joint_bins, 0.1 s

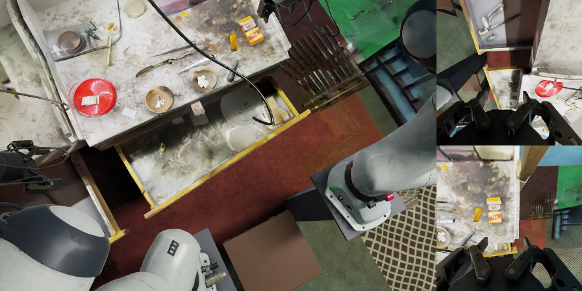R joints -17 18 14 -117 -9 134 4, 591 -335 144, 0 -4 -100, -2 -100 4, 88. L joints 45 4 -11 -131 -23 120 -44, 419 491 168, 1 -41 -91, 100 3 0, 88. Camera 68 143 1021, 23 -11 -97, -44 -90 0

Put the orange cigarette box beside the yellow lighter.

128 128 128 128 129 128 127 255 128 128 128 128 128 128 128 254
